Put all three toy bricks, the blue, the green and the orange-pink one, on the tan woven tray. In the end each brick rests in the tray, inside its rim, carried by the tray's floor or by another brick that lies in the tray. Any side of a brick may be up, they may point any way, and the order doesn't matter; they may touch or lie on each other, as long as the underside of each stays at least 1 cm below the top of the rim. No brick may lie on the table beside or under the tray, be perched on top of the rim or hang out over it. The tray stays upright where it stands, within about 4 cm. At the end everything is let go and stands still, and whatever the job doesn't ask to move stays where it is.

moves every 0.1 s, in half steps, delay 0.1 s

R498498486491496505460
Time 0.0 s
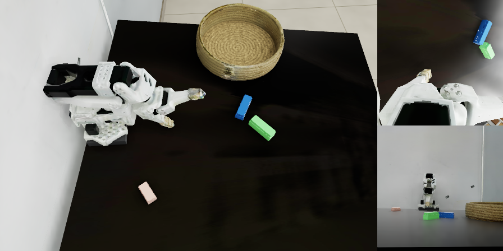C562 R495630320550586494414551503111

R498498472483492511460
R491496451473486522460
R482494434468480531461
R471492427473478536473
R463492427480472539487
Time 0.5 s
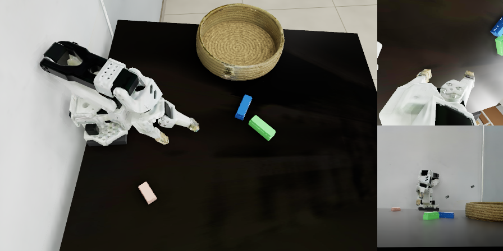C562 R491628306532593480406528478045

R455492426488468540500
R451492426495468537500
R458494435504470530500
R465496442509474523500
R478504463508482513500
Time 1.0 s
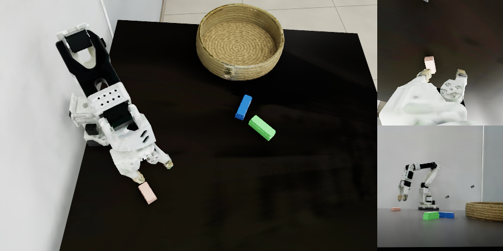C562 R480627288509598482414499449043

R487512478505488507500
R493508491503492504500
R497502496
hold
hold
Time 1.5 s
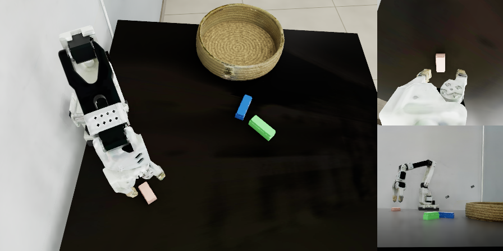C562 R478628285506599486416497445043

R500514500
R502528500
R501538506
R499536504
R499526504504500501494
R499518506504500501494
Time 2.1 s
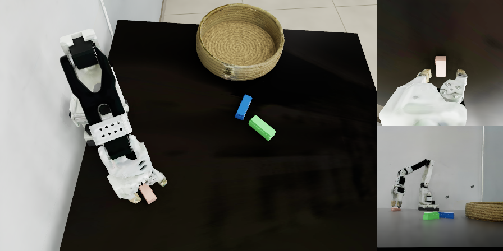C562 R479635284507599484417497445041

R499510504502500500460
R499506504502500502462
R499504504502500500476
R498502502502500500484
R498502502502500500484
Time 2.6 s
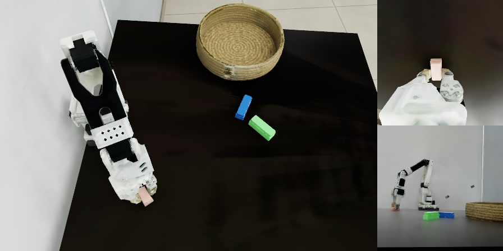C562 R479636284507599485417497445017

R499502504502500500484
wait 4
R506484511
R509464521500498498490
R531452544495496491490
R548452566494494485490
R560462580497490480490
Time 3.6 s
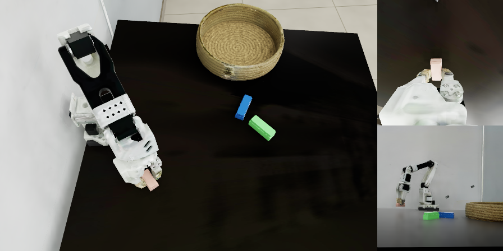C562 R484628294511598485418500442017

R569468585501490478490
R560474594509488478490
R551476602513488478490
R552476604517488479490
R554476603519488481490
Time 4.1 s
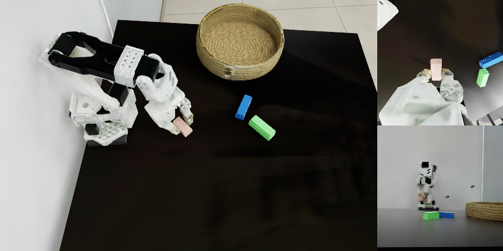C562 R498623318528596494424518437017

R558476605520488483490
R556476605520488487490
R554476605519488489490
R554476605519490489490
R558476607519490489490
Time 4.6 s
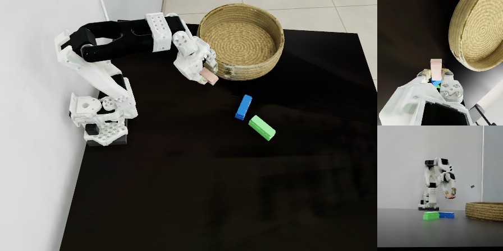C562 R513618348538591516434539435017

R558478607517490489490
R558488607517490489490
R556496605515490490490
R550518594513492492490
R545534586513494490490
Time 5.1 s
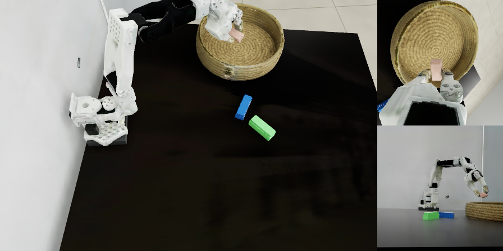C562 R528618375542585531444552435017

R531552560509494493490
R520558538509494491490
R511546519505498493490
R501528510
R501508506
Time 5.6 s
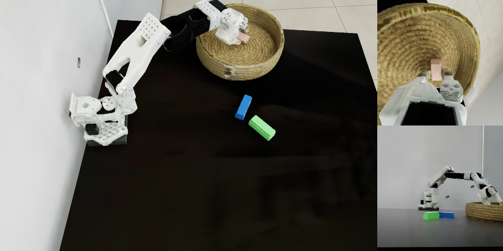C562 R533631383545581537448557436017

R499500504
R501496506
R501496506
R499494504
R499494504
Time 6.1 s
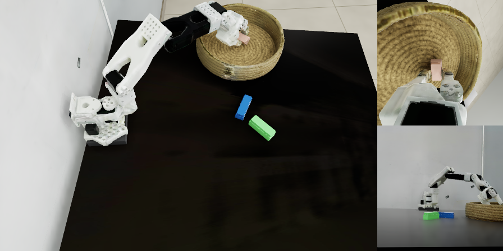C562 R533632383545582536448557436017

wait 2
R500496502
hold
R500496498500500500516
R497498496500500500516
R499476494502500498513
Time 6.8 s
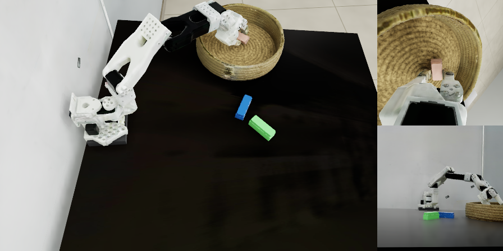C562 R532633383544582536448556436029

R503456493
R506438471494504503511
R507430448489506506511
R516438419486508502507
R515462397480506503500
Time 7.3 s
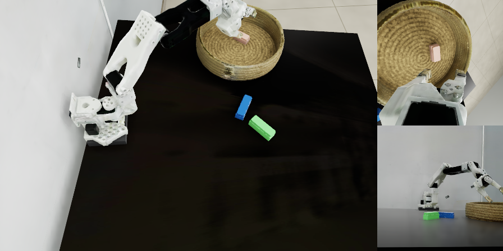C562 R533618374543585530445551434042

R513486383477508507500
R509498383479508509500
R510510379479510511500
R509516381479508511500
R507522384482506515500
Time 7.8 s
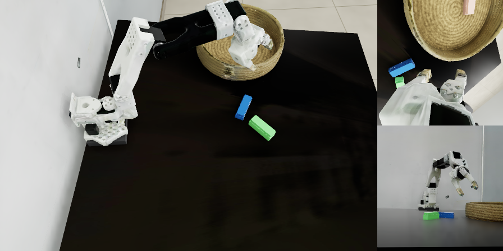C562 R536618344537592509437533430042

R507524386484506515500
R510532402488506514500
R506538416492506513500
R503534449495504509500
R502528471499504506500
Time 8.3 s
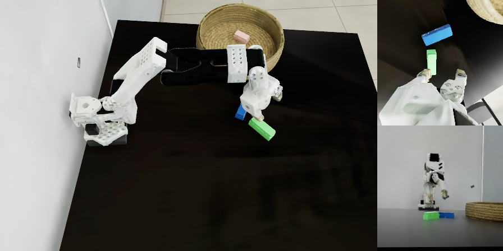C562 R538625322527596499430519431042

R502516490
R501504494
R501500494
R501500494
R499500494
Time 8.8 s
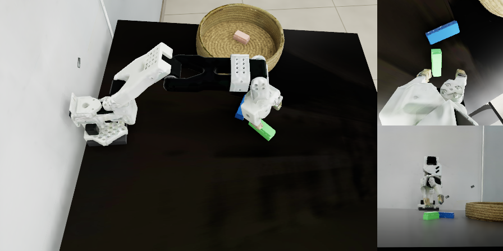C562 R538628320525597498430517431042

R499500494
hold
hold
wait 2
R498514502501498504500
R499528504501498510500
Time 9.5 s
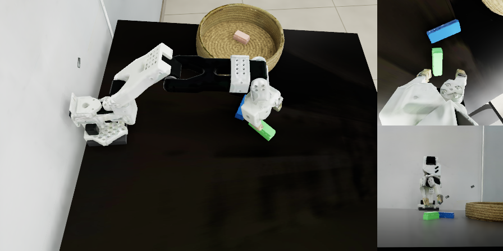C562 R538629320524597498430516431042

R499536504501500510500
R501532504
R501524504500500502494
R499520504500500502494
R500510502500500500460
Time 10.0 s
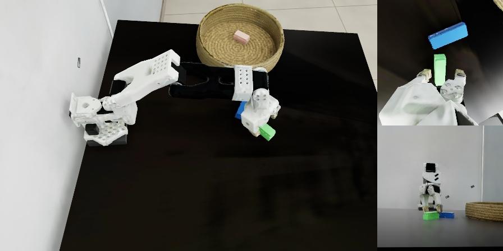C562 R538636320521598499429514431037

R498504502500500500463
R499502504500500500477
R499502504500500502483
R498502502500500502483
R500502502500500500483
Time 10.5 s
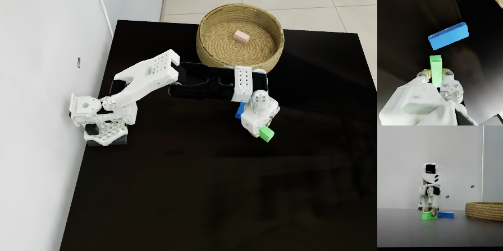C562 R538636320521598498429514431018

hold
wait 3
R500482502502504498490
R500462502501508496490
R500434512505520491490
R503410520508530483490
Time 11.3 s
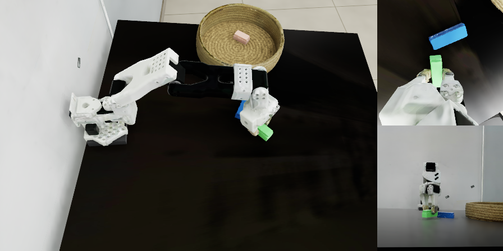C562 R537631320520598499424515437018

R504422542511528480490
R502442554514526484490
R498456581520526485490
R498460597526532484490
R498466607532532485490
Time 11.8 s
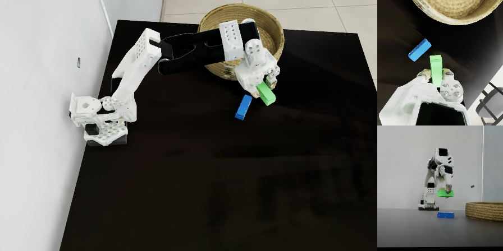C562 R537617338533594506412533465018

R498466609536532485490
R498480609539530488490
R498500607540530494490
R496532585533526503490
R498546567527524504490
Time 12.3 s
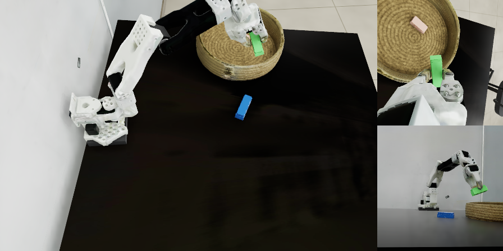C562 R536615363543587523410544502018

R498558541518522510490
R495564523512520510490
R499546510507512507490
R497530507
R501510504
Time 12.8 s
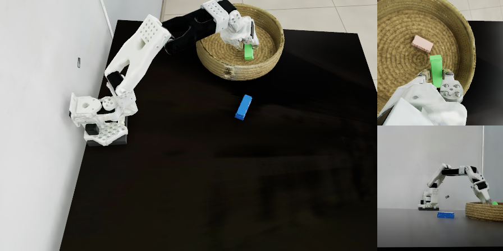C562 R536630370541587526409536522018

hold
R501494504
R501496504
R501494504
R499496504
R500496502
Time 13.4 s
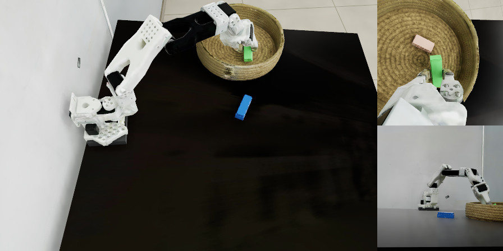C562 R536631371541587526409536522018

hold
hold
R498496500500502500515
R496496503500502502515
R497476494500500500513
R496458488
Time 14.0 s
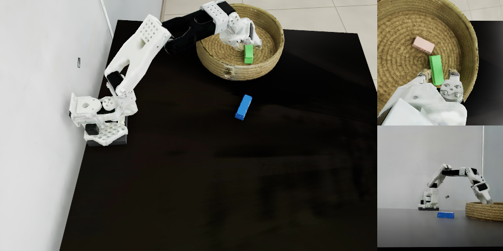C562 R535628371541587527409536523032

R494446458493508509511
R489450429487514520510
R493456400485520520506
R487474387481518525500
R485496385482518529500
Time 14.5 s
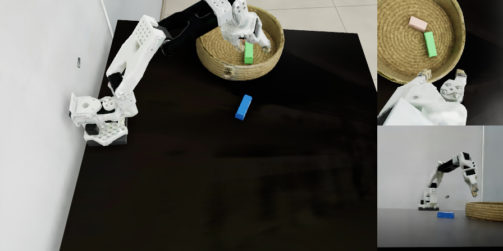C562 R532618352527596511408523531042

R484514391486518528500
R486536419492516525500
R488554445494512525500
R494548471497506519500
R496540484498506512500
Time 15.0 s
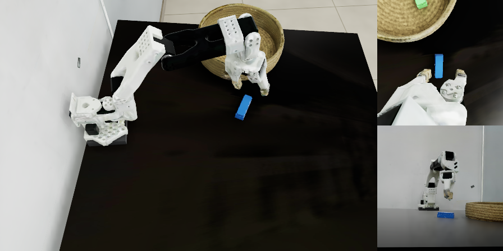C562 R529625334508600501409507542042

R499520496499502506500
R497508496
R499502496
R499502494
R497502494
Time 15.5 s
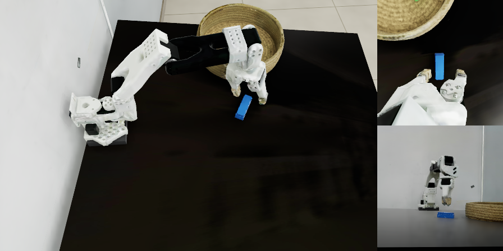C562 R529628333506600501410505542042

R497502496
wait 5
R498514500
R498528502
R500534502
R498534502
R500524502500498500495
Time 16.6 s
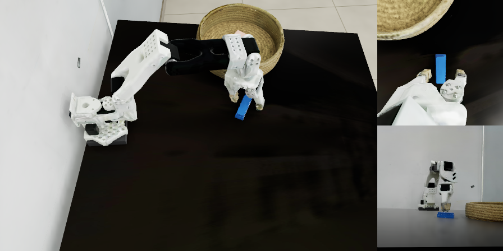C562 R529634333505600501409504542042

R500516502500498500495
R500508502500500500460
R500504502500500500463
R500504502500498500476
R500502502500498500484
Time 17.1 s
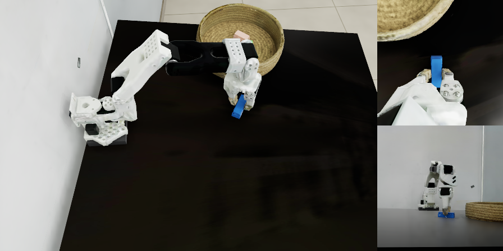C562 R529636333505600501409504542017

R500502502500500500484
R500502502500500500484
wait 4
R500482500502502498490
R500462502501506494490
R498430514504514487490
R498406525506522483490
R493410550510520482490
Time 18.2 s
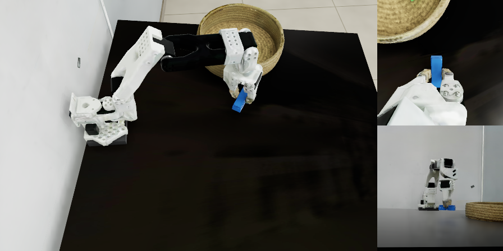C562 R528625335510599502414508551017

R492420566513522480490
R485446589518522483490
R481466602522522485490
R479490602523518491490
R482506596523518493490
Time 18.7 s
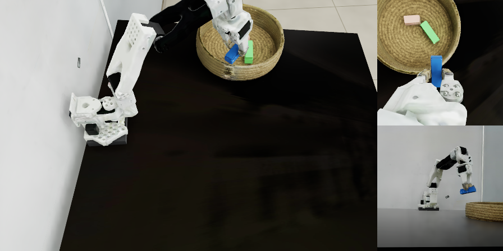C562 R524613358525596515429508570017

R485536575516518502490
R488554558511518506490
R491566534503518510490
R493568519501514510490
R495550507499510508490
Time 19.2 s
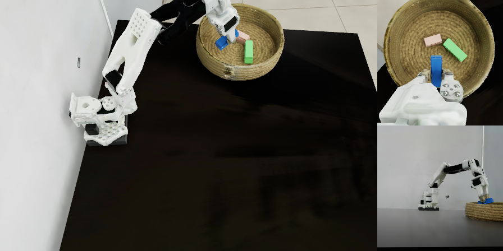C562 R522626372524595520440499580017

R494530503497504505490
R498510502
hold
hold
hold
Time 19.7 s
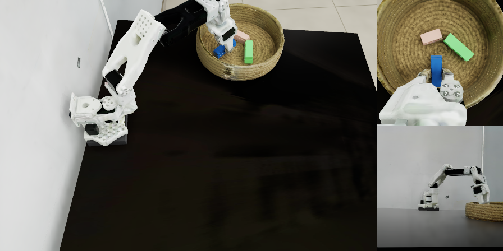C562 R521632372521596518442498582017

R499496504
hold
hold
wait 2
R500498502500500500516
R497498505500500500516
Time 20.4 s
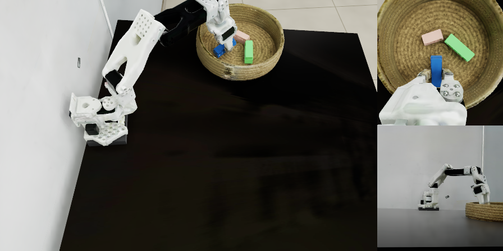C562 R521632373522596519442497582019

R496480501500500500513
R495460497
R488438490
R482424485
R466440473
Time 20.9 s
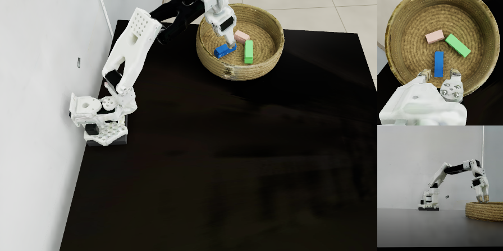C562 R518620371521596518442497582032

R454460464
R461478469
R472490478
R486496488
R496498499
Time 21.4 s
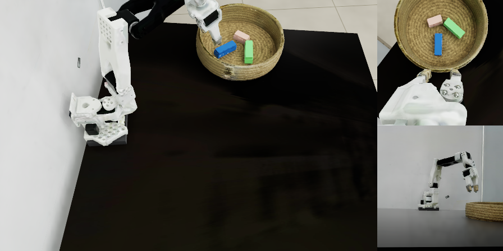C562 R510614364521596518442497582032

hold
hold
hold
hold
hold
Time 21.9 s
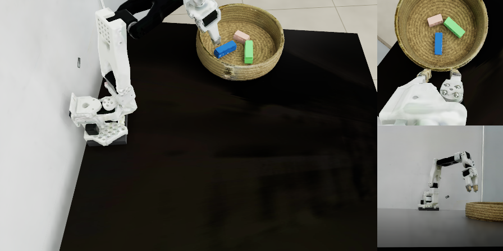C562 R510615364521596518442497582032

hold
hold
hold
hold
hold
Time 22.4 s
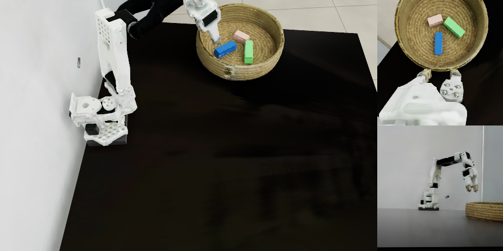C562 R510615364521596518442497582032

hold
hold
hold
hold
hold
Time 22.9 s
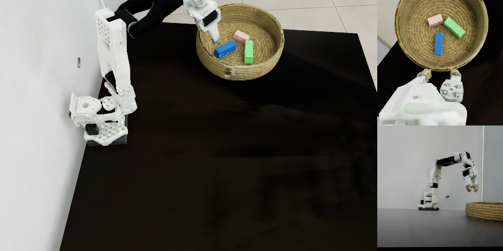C562 R510614364521596518442497582032

done
